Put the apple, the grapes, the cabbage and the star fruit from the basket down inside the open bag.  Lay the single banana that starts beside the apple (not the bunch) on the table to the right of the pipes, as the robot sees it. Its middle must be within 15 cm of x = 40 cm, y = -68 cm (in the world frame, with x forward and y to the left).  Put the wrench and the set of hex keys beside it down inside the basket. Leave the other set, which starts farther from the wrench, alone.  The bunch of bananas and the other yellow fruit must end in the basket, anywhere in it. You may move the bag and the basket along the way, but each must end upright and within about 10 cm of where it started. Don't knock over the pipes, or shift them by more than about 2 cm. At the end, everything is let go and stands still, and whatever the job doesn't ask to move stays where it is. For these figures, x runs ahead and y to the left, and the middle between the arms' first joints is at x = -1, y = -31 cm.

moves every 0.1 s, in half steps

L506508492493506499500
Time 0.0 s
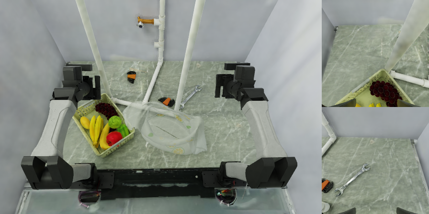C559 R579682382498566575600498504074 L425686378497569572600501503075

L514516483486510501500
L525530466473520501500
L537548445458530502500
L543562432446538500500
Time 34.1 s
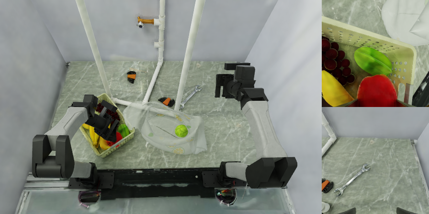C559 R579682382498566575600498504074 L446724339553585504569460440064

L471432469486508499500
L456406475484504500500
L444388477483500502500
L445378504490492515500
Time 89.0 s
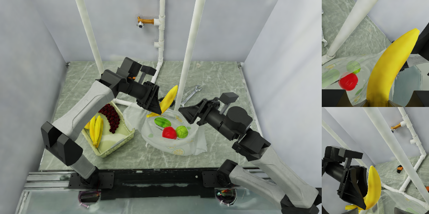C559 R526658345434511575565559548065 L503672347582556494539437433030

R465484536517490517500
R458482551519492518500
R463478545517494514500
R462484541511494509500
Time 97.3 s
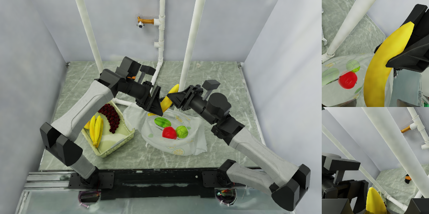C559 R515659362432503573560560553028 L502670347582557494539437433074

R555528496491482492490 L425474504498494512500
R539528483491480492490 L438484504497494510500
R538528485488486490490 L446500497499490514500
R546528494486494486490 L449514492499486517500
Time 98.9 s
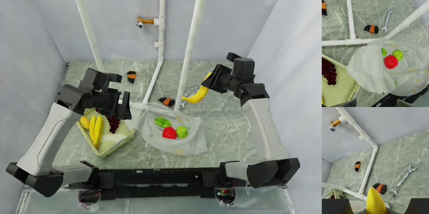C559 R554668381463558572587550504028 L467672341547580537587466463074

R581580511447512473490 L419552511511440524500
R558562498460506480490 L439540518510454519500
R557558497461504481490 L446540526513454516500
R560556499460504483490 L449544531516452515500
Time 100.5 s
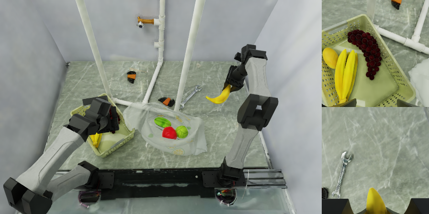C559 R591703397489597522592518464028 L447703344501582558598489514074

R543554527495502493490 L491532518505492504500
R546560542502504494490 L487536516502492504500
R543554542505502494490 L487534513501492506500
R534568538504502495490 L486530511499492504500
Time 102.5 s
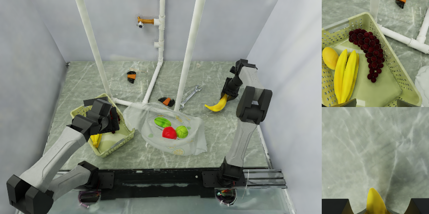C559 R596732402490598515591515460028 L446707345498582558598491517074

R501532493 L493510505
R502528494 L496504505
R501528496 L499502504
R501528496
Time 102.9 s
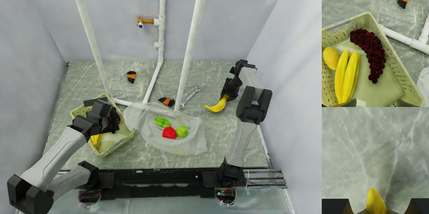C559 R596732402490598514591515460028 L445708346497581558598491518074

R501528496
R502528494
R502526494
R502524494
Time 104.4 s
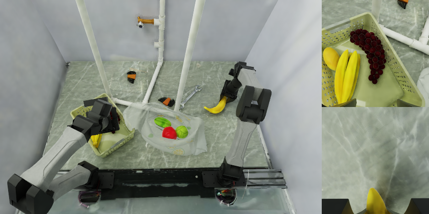C559 R596735401490599513591514460028 L445708346496581558598491518074

hold
R502500501500498500525 L504512521504504498495
R503500500500498500525 L509524543505506497495
R502500501500498500519 L511542560508506496500
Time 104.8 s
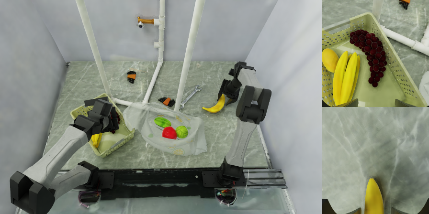C559 R596735401490599513591514461053 L445711349495581558598492519068

L515546571509508495500
L518546576513510493500
R501486498 L513550570511510493500
R501472496498502499500 L509554562507508495500
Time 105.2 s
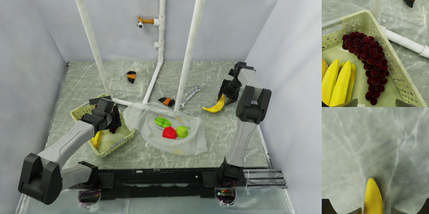C559 R596736401490599513591514462052 L444722357495581558598492520069

R497456495498508496500 L508544550504508495500
R492440494498516493500 L510532544505508497500
R475420505503528487500 L511522540508508493500
R458404520511538480500 L509520536507508495500
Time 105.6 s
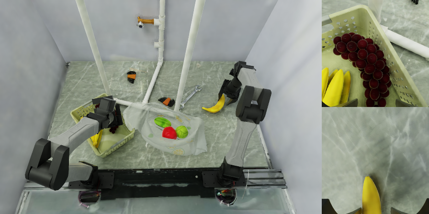C559 R596734400495599510589509455052 L444730363495581558598492520069

R457406522512534482500 L507514526505508497500
R440404526518532481500 L506516515500508497500
R435410527521534481500 L504518508497506497500
R445420520518530481500 L500520503496506499500
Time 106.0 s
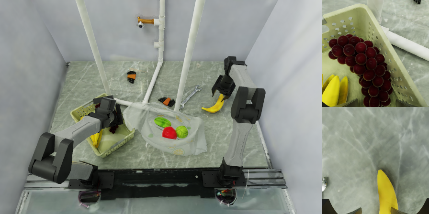C559 R587728404506599514584502446052 L444733365495581558598492520069

R435430520519528482500 L503514500496506499500
R428436522519530482500 L504504501498506499500
R439438518519528487500 L506500502500506497500
R431442521520524488500 L506498502500506497500
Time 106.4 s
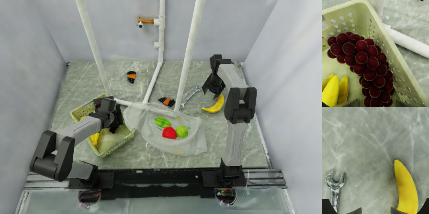C559 R576727406516597517580497440052 L444734365494582557598493520069

R432448520516522490500 L507500501500506497500
R436456518515520491500 L506500499500506497500
R440468513511514493500 L506500499498506496500
R452488505504510495500 L506500499497506497500
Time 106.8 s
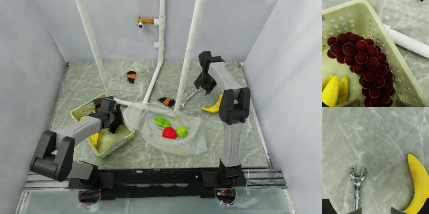C559 R566722410521595524577499436052 L444734365494582558598493520069

R462500500500508497500 L506498499497506497500
R470500499498508499500 L506498499498506499500
R473494499498506499500 L506498499498506499500
R475488503 L507498501500506497500
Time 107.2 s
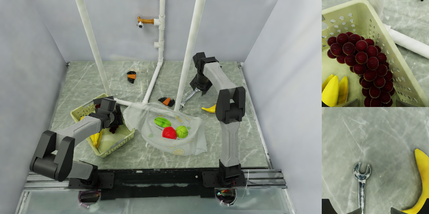C559 R560725411523594524576498436052 L444734365494582558598493520069

R476486501 L507498501498508496500
R476488498 L508500499498508496500
R477492494500502500500 L507498501498508496500
R477492494 L506498499498506499500
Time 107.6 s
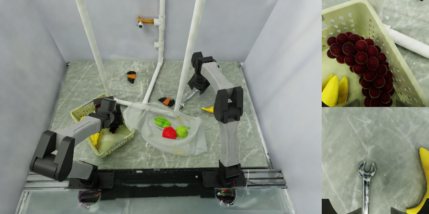C559 R558725411523594525577498436052 L444734365495582558598493520069

R481492495 L504498501498506499500
R488492496 L504498501498506499500
R493492497 L507498501500506497500
R493492497 L507498501498506496500
R493492497 L507498501498506496500
R493490497 L507498501500506497500
R493492497 L506498499498506499500
R493492497 L506498499498506499500
R493492497 L507498501498506496500
R493492497 L507498501498506496500
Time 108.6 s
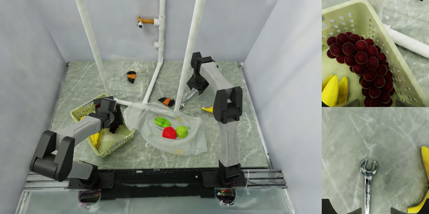C559 R557725411523594525577498436052 L444734365495582558598493520069

R493492497 L507498501498506496500
R493492497 L506498499498506499500
R494492498 L506498499498506499500
R497492497 L504498501498506499500
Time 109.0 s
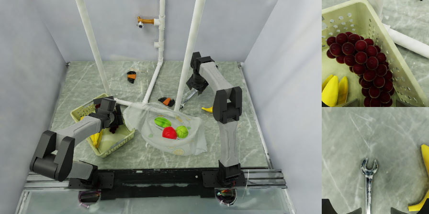C559 R556725411523594525576498435052 L444734365495582557598492520069

R500494497 L504498501
R500496497 L504498501
R501496498 L504498501
R501496498 L504498501
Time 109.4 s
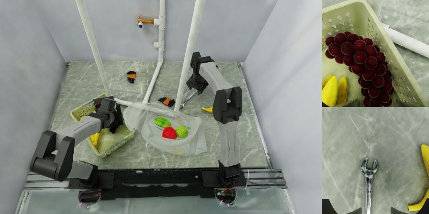C559 R556725411523594525576498435052 L444734365496582557598492519069

R501496498
R501496498
R501496498
R501496498
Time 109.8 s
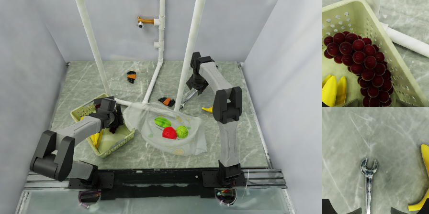C559 R556725411523594524576498435052 L444734365496582557598492518069

R500496500
R500496500 L500496503
L500496503
L500496503
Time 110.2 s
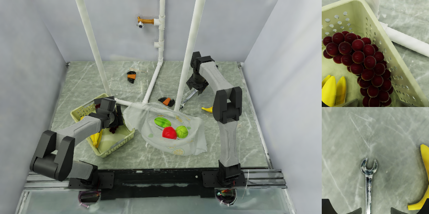C559 R556724411523594524576498435052 L444734365497582557598492517069

L500496503
R493514505500502500494 L500496503500500500491
R487530510500504500494 L500496503500500500491
R486546514 L500496503500500500481
R485550516 L500496503500500500481
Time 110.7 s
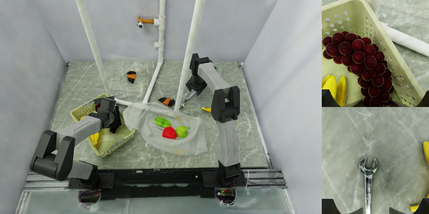C559 R555729410524595521575495434047 L444735365497582557598492517046

R488538518 L500496503501500498481
R491528521509500502500 L502496504501500498481
R494524521509500502500 L502496504501500498491
R495530516506500502500 L502496504503500500481
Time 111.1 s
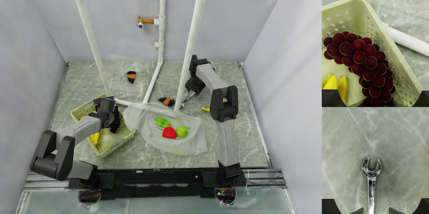C559 R554731412524594523575497434046 L444735365497582557598492517040

R496536512 L503496503503500500491
R497534507 L503496503501500498491
R498534506 L503496503501500498491
R498532506 L502496504
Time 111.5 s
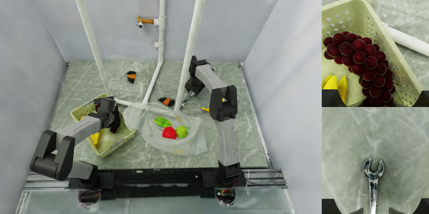C559 R554734413524594523575497434046 L444735365497582557598492517040

R498530506 L503496503
R496532505 L503496503
R497536503 L503496503
R497532503 L503496503
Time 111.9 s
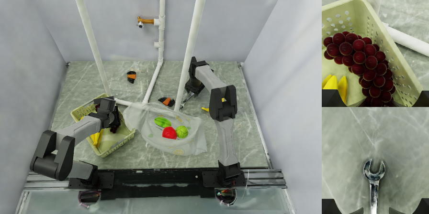C559 R554736414524594523575497434046 L444735365497582557598492517040

R497526503 L503496503
R497520503 L502496504
R497518503 L502496504
R497518503 L503496503
R499518502 L502496504
R499518502 L502496504
R499518502 L503496503
R499516502 L503496503
R499516502 L502496504
R499516502 L502496504
R499516502 L503496503
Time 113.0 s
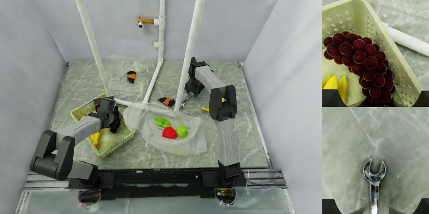C559 R554737414524594523575497434046 L444735365497582557598492517040

R499516502 L503496503
R499514502 L502496504
R499510502 L502496504
R499510502 L503496503
R499510502 L502496504
R499510502 L502496504
R499510502 L503496503
R499510502 L503496503
R499510502 L502496504
R499510502 L503496503
R499510502 L503496503
R499510502 L502496504
R497510503 L502496504
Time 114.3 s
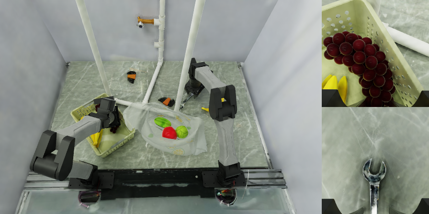C559 R554738414524594523575497434046 L444735365497582557598492517039

R499508502500500500460 L498484496500500500490
R499506502500500500460 L496474489499500502490
R499506502500500500468 L488460464490500502490
R500504500500500500486 L480448445485502506490
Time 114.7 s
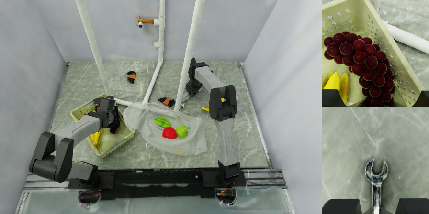C559 R553738414524594524575498434014 L444733363497584554598492517039

R501504498500500500486 L476428444487504507490
R501504498500500500486 L473420445488504508490
R501504498 L472418446489506507490
R501504498 L477444455489506507490
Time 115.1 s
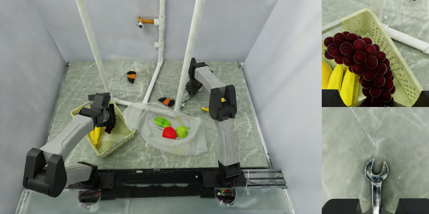C559 R553738414524594524575498434014 L441719357497586552599495515039

R498504499 L485444467495512509490
R501504498 L494436479501520511490
R501504498 L499416489508526512490
R500504500 L500426497511522509490
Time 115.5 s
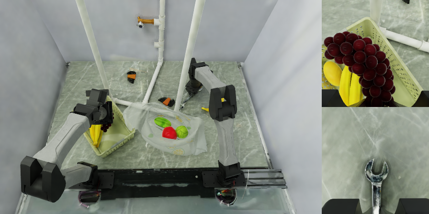C559 R553738414524594524575498434014 L440709356497585553600498508039

R498504499 L508424493511530512490
R501504498 L513428487507538516490
R501504498 L510442485504532514490
R500504497 L512436489507536516490
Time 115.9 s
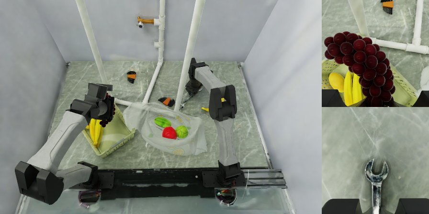C559 R553738414524594524575498434014 L442699357502583556600503492039

R501504498 L513434484508540519490
R501504498 L519426482508548522490
R500504500 L521420486511550522490
R500506497 L520426485510550523490
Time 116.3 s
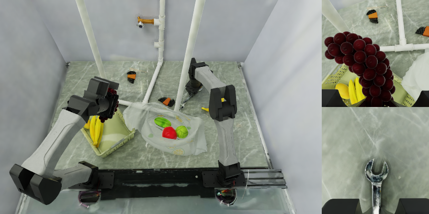C559 R553738414524594524575498434014 L447687357508579560595512471039

R500504497 L521436484508550525490
R501506498 L522446482505552525490
R501504498 L523454485504552527490
R501504498 L525460485504552527490
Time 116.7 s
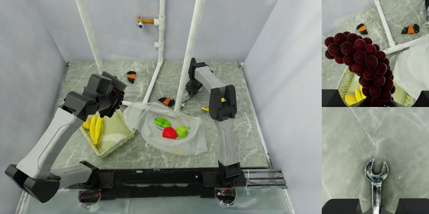C559 R553738414524594524575498434014 L451677356516577562583524449039

R501504498 L528462484503552525490
R501504498 L532468482503552525490
R501504498 L534470484501552524490
R500504497 L535478482501554524490
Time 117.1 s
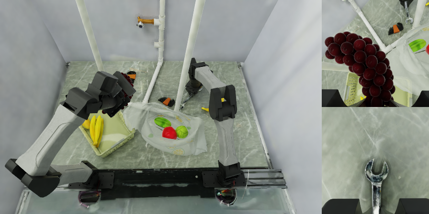C559 R553738414524594524575498434014 L457670355524578558564533430039

R501506498 L535480482501554524490
R500504500 L536484481501554524490
R500504497 L539486480501554521490
R500504497 L541488482501554521490
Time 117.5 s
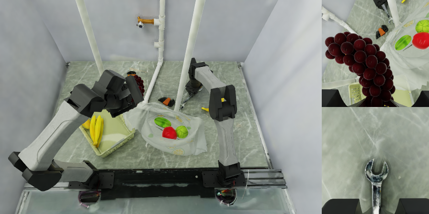C559 R553738414524594524575498434014 L464667353531580551539538416039

R501504498 L542490480501554521490
R500504500 L545492480501554521490
R500504497 L543494478501554521490
R501504498 L545496477502554520490
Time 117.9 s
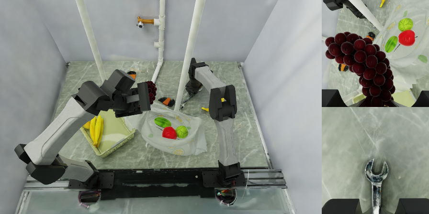C559 R553738414524594524575498434014 L471666351536583544516541410039

R501504498 L545498477502554520490
R501504498 L546498475502554520490
R501504498 L546500475503554518490
R498504499 L547500474503554518490
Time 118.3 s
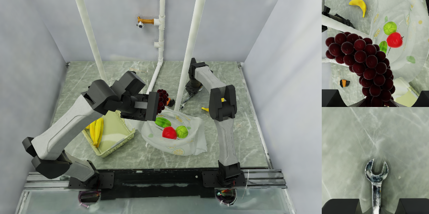C559 R553738414524594524575498434014 L480665348539586534488542410039

R500504497 L547502471503556518490
R501504498 L550502471503556518490
R501504498 L550504471505556517490
R498504499 L548508469503556515490
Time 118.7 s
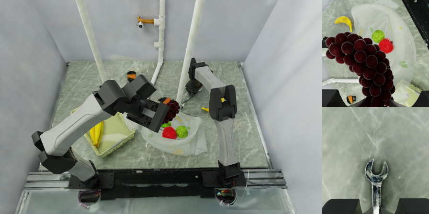C559 R553738414524594524575498434014 L489666344540589523457541419039

R501504498 L548510469503556515490
R501504498 L549512468503554515490
R500504497 L551514466504552514490
R500504497 L560518479506546505490
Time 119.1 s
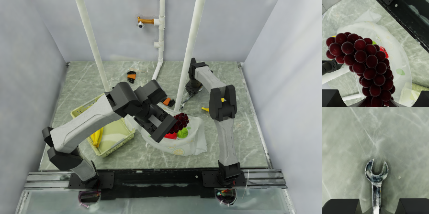C559 R553738414524594524575498434014 L498668340539591514435538434039

R501504498 L569518491510538498490
R501504498 L557540513507526495490
R500506497 L547560525507516495490
R501504498 L531564525504508498490
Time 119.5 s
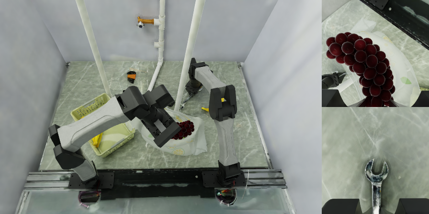C559 R553738414524594524575498434014 L504675340539592510427537443039

R501504498 L524566530504504498490
R501504498 L525564539505502494490
R501504498 L526574541505502494490
R501504498 L523578542504502495490
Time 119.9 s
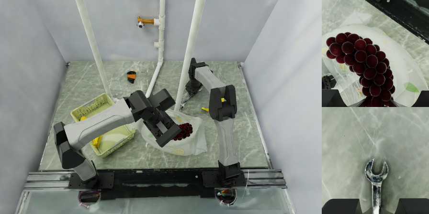C559 R553738414524594524575498434014 L505686344537593509426535443039

R501504498 L527570540505502494490
R500504497 L530568540505502494490
R500504497 L526570534504502495490
R500504497 L519570531
